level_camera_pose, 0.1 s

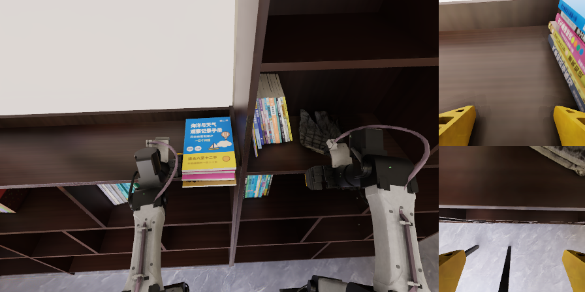R 317 566 359, -3 87 49, 100 0 7, 94. L -200 582 468, -3 41 91, 100 3 1, 74. Camera 597, -2 75 66, 100 3 0
R579641340497587549600500507094 L450646367497541591600503501074

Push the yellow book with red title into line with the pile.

L450645367499542591600501501075
